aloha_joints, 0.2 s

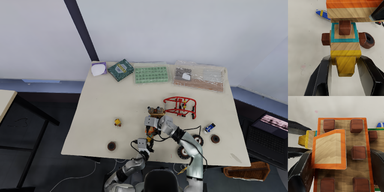R joints -105 -27 80 30 51 55 54, 336 17 127, 6 35 -93, 99 -16 1, 63. L joints -13 32 -34 -38 -68 22 49, 279 34 69, 83 -34 -44, -15 -90 42, 30. Camera 71 60 1021, 48 2 -88, 4 -100 0
[-0.226, 0.560, -0.592, -0.659, -1.182, 0.392, 0.859, 0.38, -1.835, -0.476, 1.398, 0.520, 0.888, 0.954, 0.943, 0.78]

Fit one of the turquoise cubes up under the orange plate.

[-0.253, 0.544, -0.588, -0.620, -1.189, 0.395, 0.854, 0.22, -1.835, -0.476, 1.398, 0.520, 0.888, 0.954, 0.943, 0.62]
